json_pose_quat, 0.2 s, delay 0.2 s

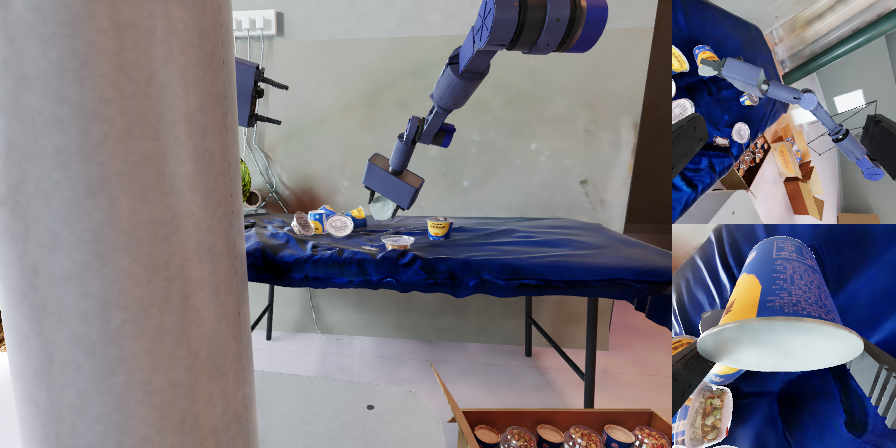R 626 -147 74, 63 25 -73, -20 -86 -47, 71. L 474 102 340, 24 -93 -27, -36 -34 87, 81. Camera -411 -202 217, 97 18 -18, 18 -98 0
{"right": {"position": [0.626, -0.147, 0.074], "rotation": [0.196, -0.914, 0.177, -0.309], "gripper": 0.071}, "left": {"position": [0.474, 0.102, 0.340], "rotation": [0.569, 0.792, -0.077, 0.209], "gripper": 0.081}}

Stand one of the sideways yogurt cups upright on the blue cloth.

{"right": {"position": [0.581, -0.109, 0.148], "rotation": [0.211, -0.913, 0.255, -0.237], "gripper": 0.067}, "left": {"gripper": 0.082}}
